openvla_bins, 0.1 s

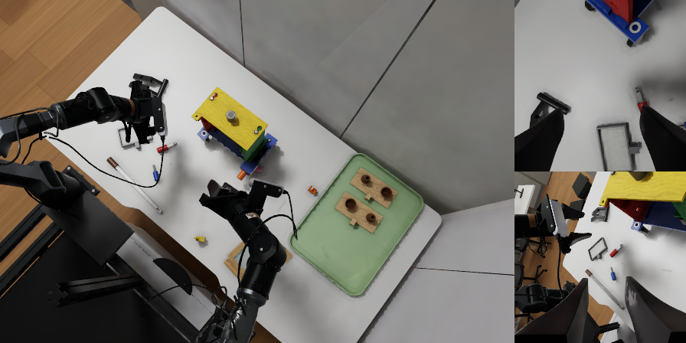R -87 36 901, -49 -53 69, 71 21 67, 34. L -279 -155 1080, 31 -4 95, 11 99 0, 71. Camera 1191, 0 -22 -98

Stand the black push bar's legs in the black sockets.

128 128 128 128 128 128 88 125 118 133 127 122 134 184
